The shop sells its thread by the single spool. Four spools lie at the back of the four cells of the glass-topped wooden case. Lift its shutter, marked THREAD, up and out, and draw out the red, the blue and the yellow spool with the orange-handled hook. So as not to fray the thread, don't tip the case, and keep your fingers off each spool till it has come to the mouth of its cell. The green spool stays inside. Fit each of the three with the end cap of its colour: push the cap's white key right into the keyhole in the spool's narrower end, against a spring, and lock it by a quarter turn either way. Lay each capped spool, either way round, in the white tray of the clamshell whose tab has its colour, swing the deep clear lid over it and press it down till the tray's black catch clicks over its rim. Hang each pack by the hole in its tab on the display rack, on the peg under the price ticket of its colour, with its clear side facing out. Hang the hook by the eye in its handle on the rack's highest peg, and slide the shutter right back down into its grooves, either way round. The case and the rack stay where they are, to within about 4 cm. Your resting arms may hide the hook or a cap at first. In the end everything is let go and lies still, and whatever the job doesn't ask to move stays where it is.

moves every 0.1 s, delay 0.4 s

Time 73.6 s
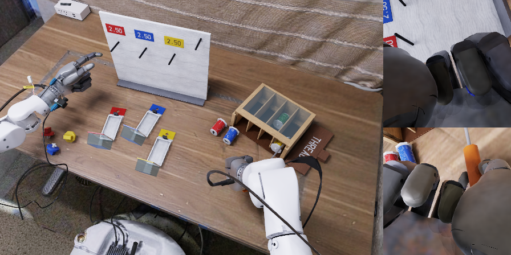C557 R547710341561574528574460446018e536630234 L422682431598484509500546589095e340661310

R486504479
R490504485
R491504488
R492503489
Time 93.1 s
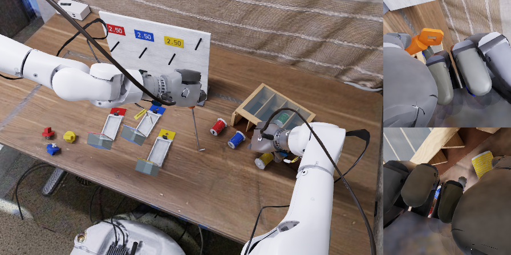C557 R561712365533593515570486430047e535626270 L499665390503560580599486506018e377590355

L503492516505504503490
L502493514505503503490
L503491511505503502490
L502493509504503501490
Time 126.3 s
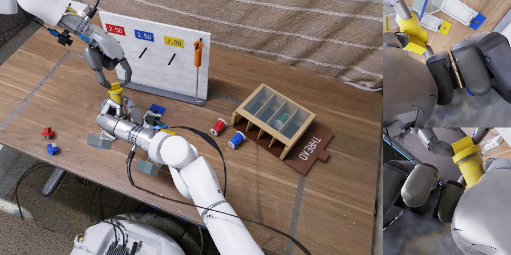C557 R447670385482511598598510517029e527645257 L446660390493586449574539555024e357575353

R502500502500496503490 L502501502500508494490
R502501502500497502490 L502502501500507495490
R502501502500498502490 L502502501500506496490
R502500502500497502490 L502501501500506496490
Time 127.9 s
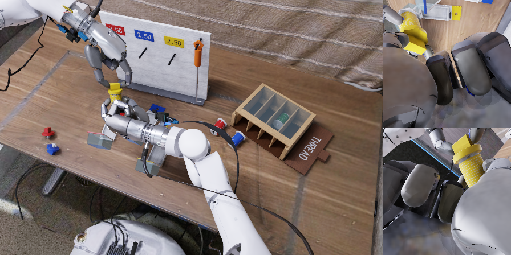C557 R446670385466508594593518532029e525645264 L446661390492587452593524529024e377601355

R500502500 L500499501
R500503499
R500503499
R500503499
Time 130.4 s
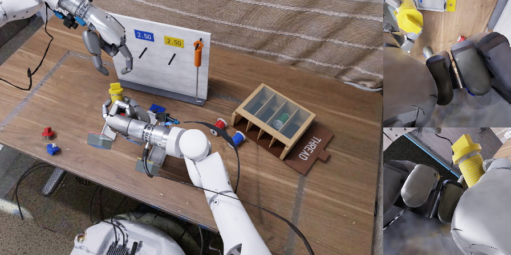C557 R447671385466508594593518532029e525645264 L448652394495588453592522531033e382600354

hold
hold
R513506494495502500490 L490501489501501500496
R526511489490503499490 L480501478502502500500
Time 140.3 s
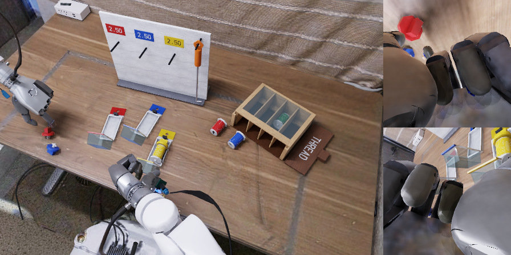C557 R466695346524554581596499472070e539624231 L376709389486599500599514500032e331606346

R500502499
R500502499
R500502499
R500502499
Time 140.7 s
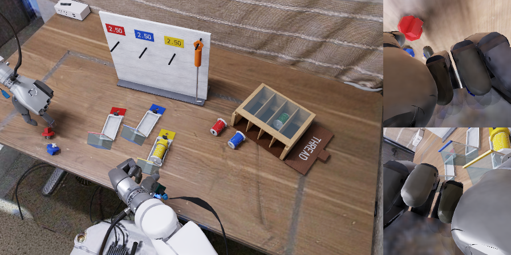C557 R465697345525553581596500471070e538626229 L376709389486599500599514500032e331606346

hold
hold
hold
hold
R500507504
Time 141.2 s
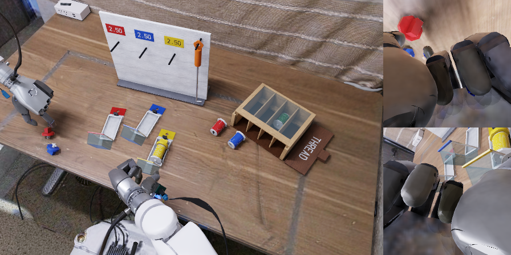C557 R465698344525554581596500471070e538627229 L376709389486599500599514500032e331606346

R500513508
R501514509500501500500
R501510508
R501507506
R501506505e493512497
R501505506e493512497
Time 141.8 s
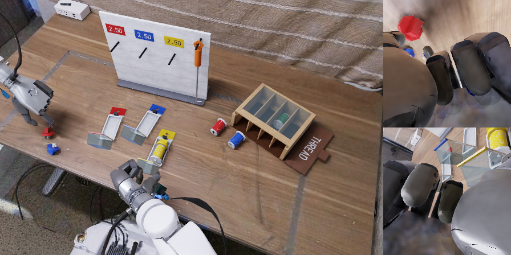C557 R466701346525553581596500471071e536629229 L376709389486599500599514500032e331606346

R501506504
R501507504
R501505504
R500502502500500500460
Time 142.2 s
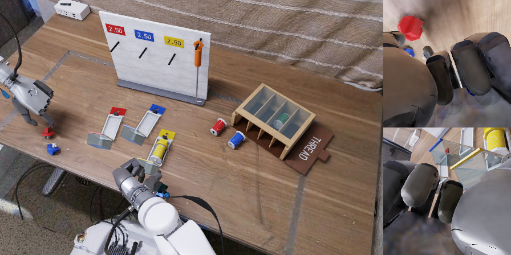C557 R466704348525553581596500470071e534634229 L376709389486599500599514500032e331606346

R500499502501500500460
R500499501501500500460
R500499501500500500460
R500499501500500500460
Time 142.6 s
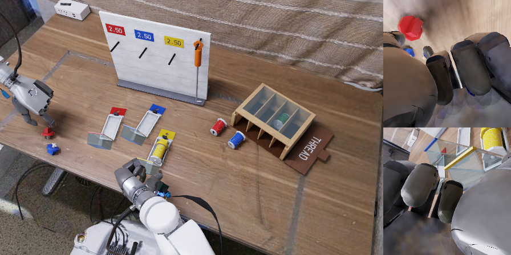C557 R466707349525554581595500470059e533636229 L376709389486599500599514500032e331606346

R500499501500500500460
hold
hold
hold
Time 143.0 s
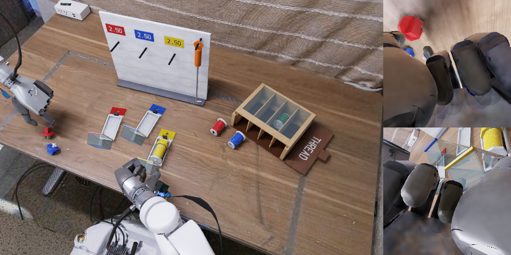C557 R466707350526553581595500470047e533637230 L376709389486599500599514500031e331606346

hold
R502497505493500502505
R503494510485500505500
R505491514483499505500
R506490517484500505500
R507491518484500505500
R507492519483500505500
R507494520483500505500
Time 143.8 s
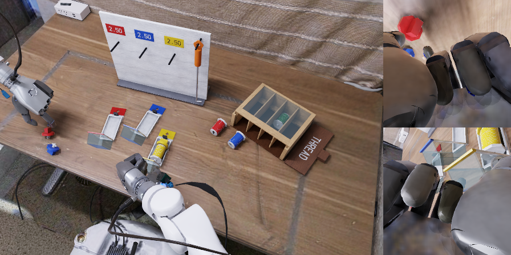C557 R467706351522566572595500470047e534636235 L376709389486599500599514500031e331606346

R507495521483500505500
R507497521483501505500
R507499520483501505500
R507500520484501505500
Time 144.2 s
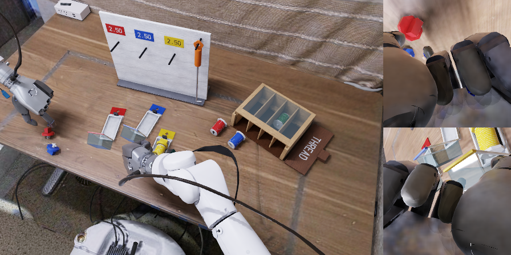C557 R468704355516584552596500471047e533638250 L376709389486599500599514500031e331606346

R507502520485501504500
R508506524490500502500e491479542
R510510528495500500500e493479534
R511517525
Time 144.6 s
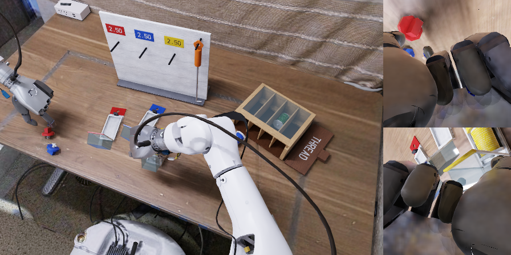C557 R470704361508595529596501471047e529637269 L376709389486599500599514500031e331606346

R511520521
R508516512
R506517507
R506518505
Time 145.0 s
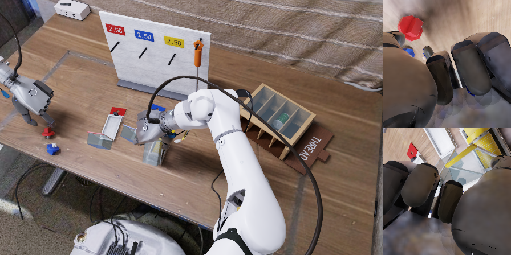C557 R472706370504598517596501471047e524631284 L376709389486599500599514500031e331606346

R505518504
R504514500
R504513498
R503514497
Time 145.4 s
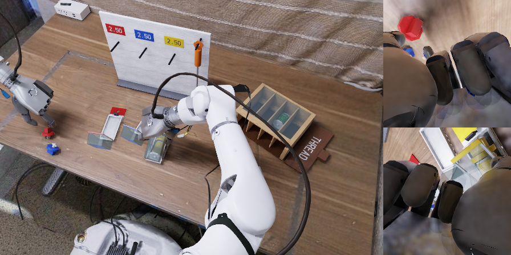C557 R474711376504598517596501471047e521629290 L376709389486599500599514500031e331606346

R503514497
R503514496e499499501
R503514496
R503513497
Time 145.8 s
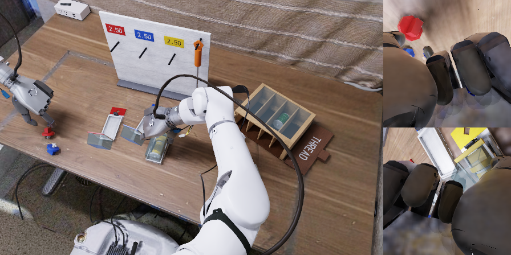C557 R474714379504598518596501471047e519629292 L376709389486599500599514500031e331606346

R503511497
R503508496
R503507495
R503507495
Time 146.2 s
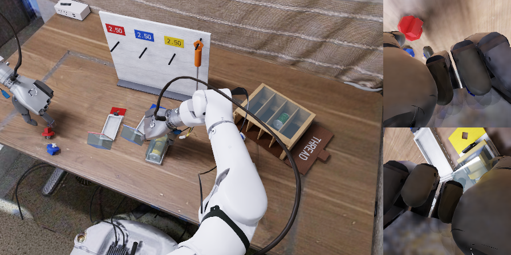C557 R474717379504598517596501471047e518629293 L376709389486599500599514500031e331606346

R503507495
R503507495
R503507496
R503507496
R503507496
R503507496
R503507496
R503507496
R503507496
R506495496501501499490
R509484496502501498490
R523475497509500497490
R533469503517500496490
R537472502519501494490
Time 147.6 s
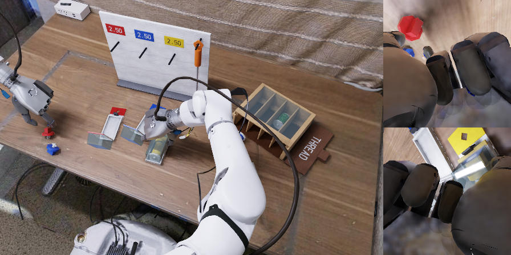C557 R474717379505598517596501471047e519629292 L376709389486599500599514500031e331606346

R534476500519501494490
R525478502519500494490
R522481504519500494490
R515482505519500495490
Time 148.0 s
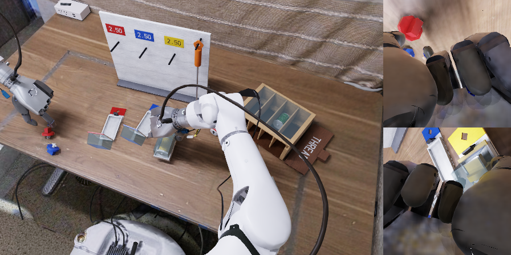C557 R483708380510594533596500470047e527628282 L376709389486599500599514500031e331606346

R511484506518500495490
R507485508518500494490
R504486510518501494490
R500486510519500495490
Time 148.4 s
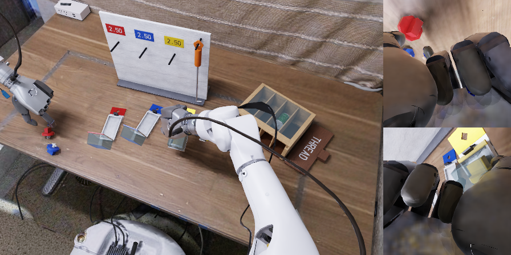C557 R493699383517580557596501470047e536627266 L376709389486599500599514500031e331606346

R498487511519500495490
R496489512518500495490
R492490513518500496490
R486491516518500496490
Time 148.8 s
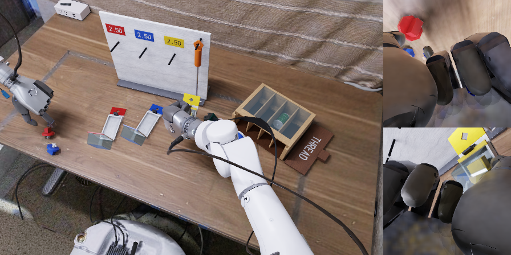C557 R496692388524559577595501470047e537629257 L376709389486599500599514500031e331606346

R483494517518500496490
R477495519518500496490
R476497519515500497490
R479498514511499499490
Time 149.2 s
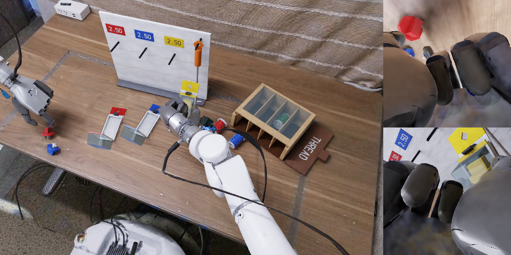C557 R495687394528534590595500470047e535633254 L376709389486599500599514500031e331606346

R483497512509500499490
R487498511507500499490
R487498509506500500490
R490497508505500500490
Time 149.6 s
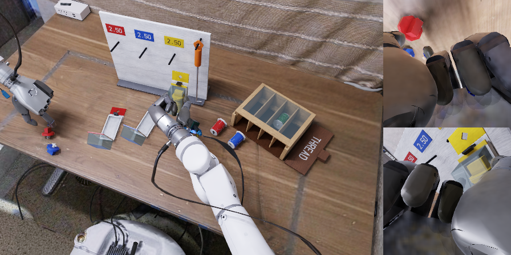C557 R487685401529510595596501471047e529642257 L376709389486599500599514500031e331606346

R492496507504500500490
R493496507504500500490
R494495507504500500490
R494495507504500499490e498498510
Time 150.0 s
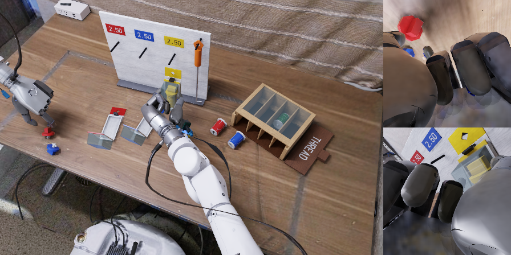C557 R482685404529500596596501471047e524647261 L376709389486599500599514500031e331606346

R494495506504500499490e499497511
R495494505
R498494503
R500494502
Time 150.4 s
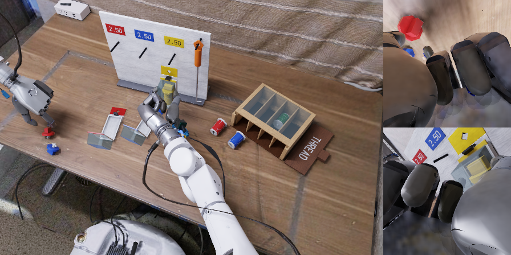C557 R480685406529496596596502471047e522649263 L376709389486599500599514500031e331606346

R500495502
R500495502
R500495502
R500496501
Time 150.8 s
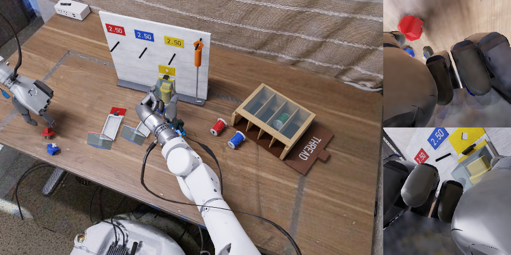C557 R478685407529494596596502471047e521648265 L376709389486599500599514500031e331606346

R500497501
R500498501
R500498501
hold
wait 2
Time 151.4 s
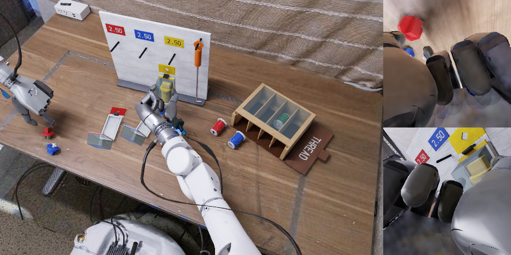C557 R478684408529493596596502471047e521648265 L376709389486599500599514500031e331606346

R503500505
R505500511499501501490
R505501513
R503501512
R503502510
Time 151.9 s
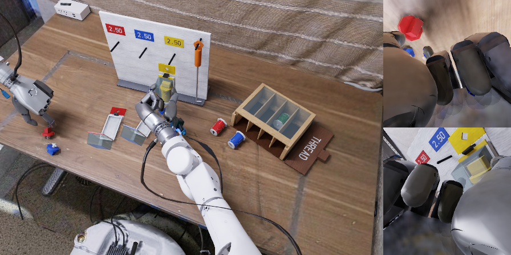C557 R478684408529493596596502471047e521648266 L376709389486599500599514500031e331606346

R503502510e498495513
R503503510501500500490e497495515
R503504510502499499490
R503504509502500499490
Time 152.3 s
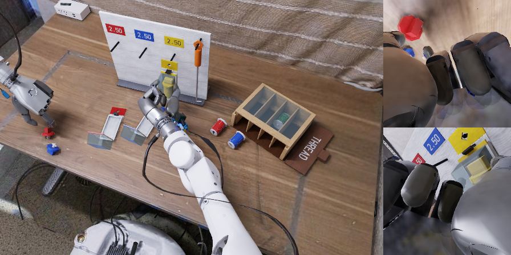C557 R480684412530494595596503471047e519648269 L376709389486599500599514500031e331606346

R502504508
R502504507501500499490
R502504506502500499490
R502504506e495496513
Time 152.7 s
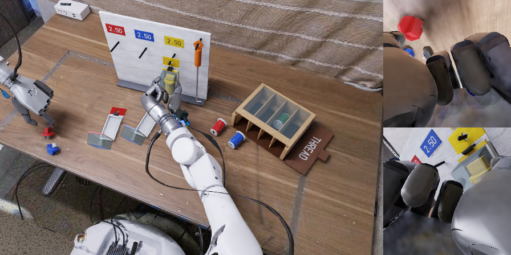C557 R481685416529492595596503471047e518647274 L376709389486599500599514500031e331606346

R500504504e499495510
R501503502
R501502500
hold
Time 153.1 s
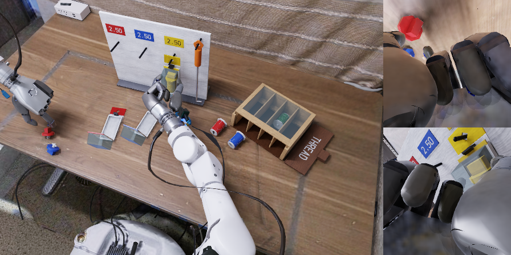C557 R482685419529489595596504471047e515648277 L376709389486599500599514500031e331606346

R501502499
R501502499
hold
hold
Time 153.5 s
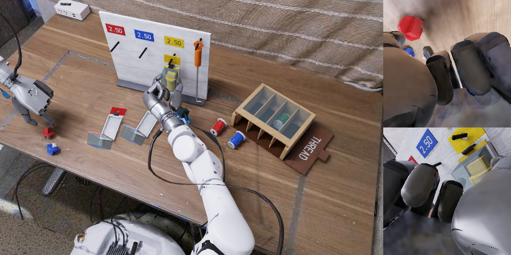C557 R482686420529489595596503471047e515646279 L376709389486599500599514500031e331606346

R501501500500500499519
R501501500500500499519
R501501500500500500510
hold
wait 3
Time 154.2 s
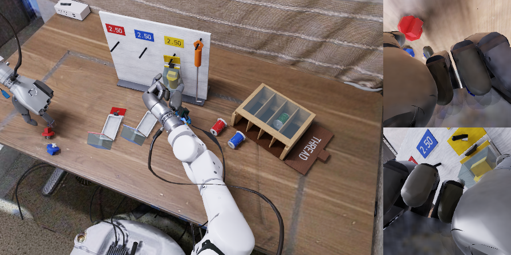C557 R482686420529488595596503471058e515646279 L376709389486599500599514500031e331606346

R495499486
R492497472
R499502470495500503500
R509509476491502505500
R520512484488503507500
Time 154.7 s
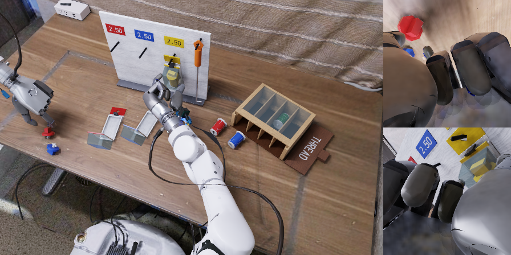C557 R482685419529488595596503471059e516646278 L376709389486599500599514500031e331606346

R524513488486503509500
R528513491485503509495
R528512492485503508495
R529509493486504508500
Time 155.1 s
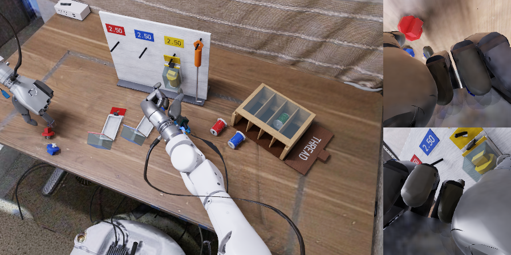C557 R483687410532499595595506469059e523644270 L376709389486599500599514500031e331606346

R529509494486504509500
R528509494486503509496
R529509494486504508500
R530509495485504508500
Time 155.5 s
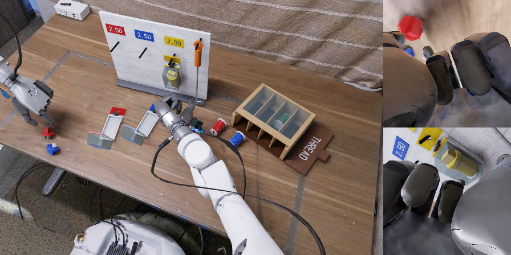C557 R493694406534525591592511462057e529640265 L376709389486599500599514500031e331606346

R530509495485504509500
R532508496486504508500
R532509496486504508500
R521503499492503505500
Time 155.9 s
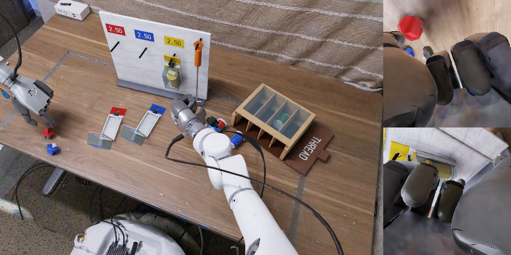C557 R502701402533550580588515455053e532635265 L376709389486599500599514500031e331606346

R518501501494502504500
R515506498491502506500
R519507498491503505500
R511501501496502503500
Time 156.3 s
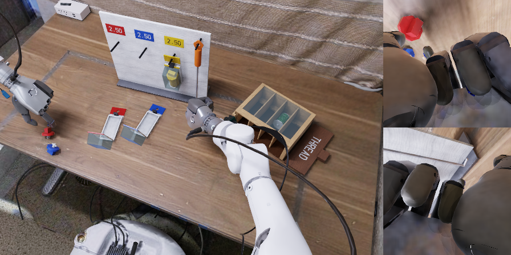C557 R513706400530569566584515447053e534630268 L376709389486599500599514500031e331606346

R508501501496501503500
R507504499495501503500
R509502500496502502500
R507501500496501503500
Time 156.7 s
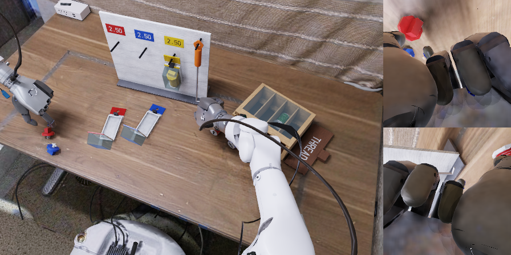C557 R519708398526578557581515443053e533628271 L376709389486599500599514500031e331606346

R506502500496501503500
R508502501497501502500
R506502500497501502500
R505502500497501501500
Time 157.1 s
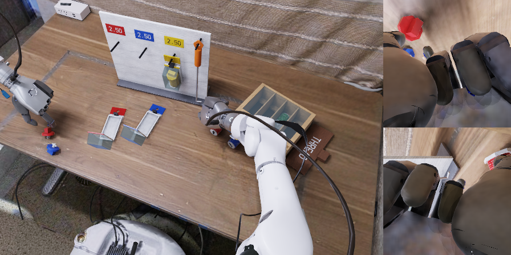C557 R522710398524582552579514441053e532627274 L376709389486599500599514500031e331606346

R502500501
R500498502
hold
hold
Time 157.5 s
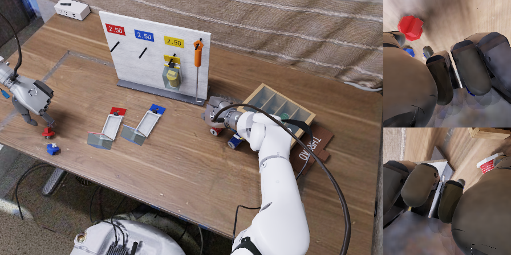C557 R525711397522586547578513439053e531627277 L376709389486599500599514500031e331606346

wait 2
R500508500 L500508500501499500500
R500514499 L500514500
R499517498 L499516498
R499514498 L499512499499499500500
R499512499 L499510500
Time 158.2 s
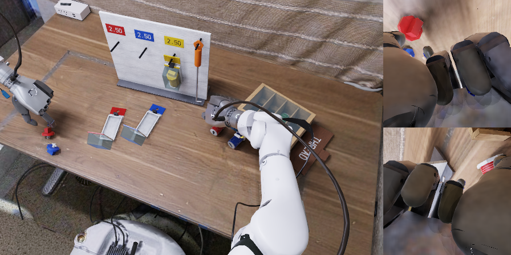C557 R525711398522586547578513439053e531627278 L376709389486599501599514500031e331606346

R499510499 L499509500
R499510499 L499509499
R500509499 L499509499
R500509499 L498508500
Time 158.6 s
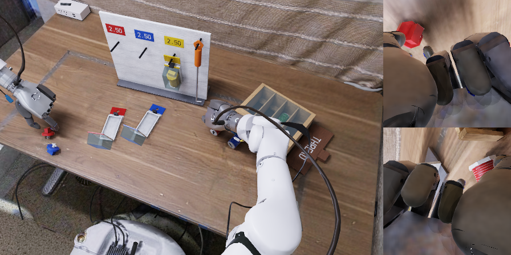C557 R525716397522586547578513439053e529628280 L377714389487599501599513501031e333609346

R499509499 L498508500
R499507499500500500460 L499505500500500501470
R499503499500500500460 L499502499500500501470
R500501499500500500475 L499501499500500500494
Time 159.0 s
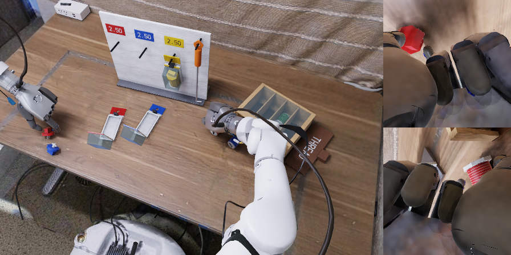C557 R525719398522586547578513439053e527630281 L377717389487599500599513502031e334610347

R500502499500500500475 L499501499500500500494
R500501499500500500475 L499501499500500500494
hold
hold
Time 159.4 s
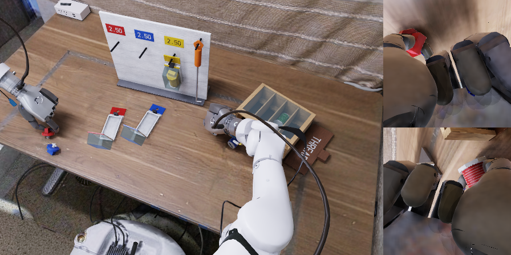C557 R525721398522586547578513439029e527630281 L377718389486599500599514502010e335611347

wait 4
R499488499 L501488499
R498474499500500501490 L502475499501500500494
R489466500499502506490 L513470502506500496494
R482465501499505509490 L523473503510500493494
R481471500499504508490 L521480499509500494494
R479475497498503508490 L522482498509501494494
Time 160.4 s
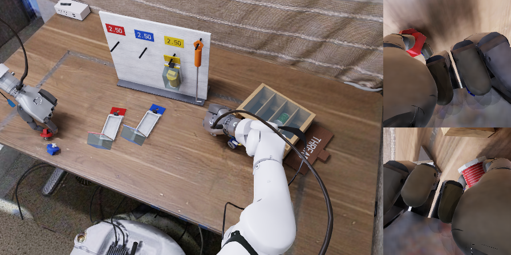C557 R524719396521586546578513439029e528630280 L376717388485599500599515502010e332610346

R477475496497504510490 L525483498511501493494
R474473497498505511490 L528483496512500493494
R474473497498505511490 L527484495511500493494
R473475495497505511490 L527484494511501492494
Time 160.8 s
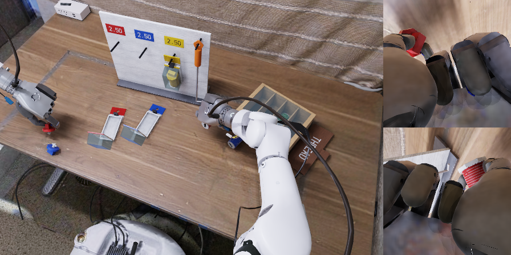C557 R517708395514590542572520434029e532627275 L382709388491599511600509504010e322606340

R474475496497505510490 L526485495511501493494
R474474496497504510490 L526485494511501493494
R474474496497504511490 L527485494511501493494
R474474496498505511490 L526486494511500493494
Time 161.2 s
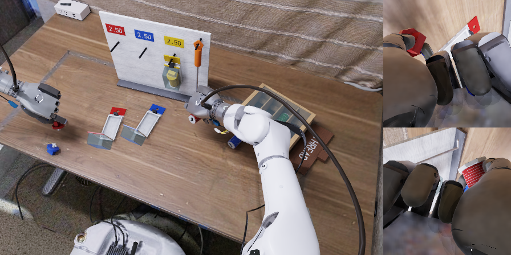C557 R506698393502593536563527427029e534626272 L392703387500596527600499505010e313605332

R474475496498505510490 L525486493510500493494
R473476495497505510490 L525486493510501493494
R473476495497505511490 L525486494511501494494
R474475496497505511490 L526486493511500494494
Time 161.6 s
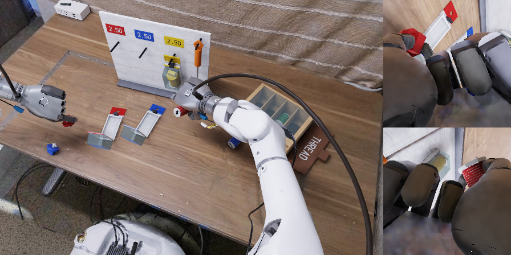C557 R495688391489594532553532422029e535626269 L402698386508590543599489504010e308604326

R474476496497505510490 L526486492510500493494
R473475496498505510490 L526487492510501493494
R472475495498505511490 L525488494511501493494
R472475494497505511490 L526487493510501493494
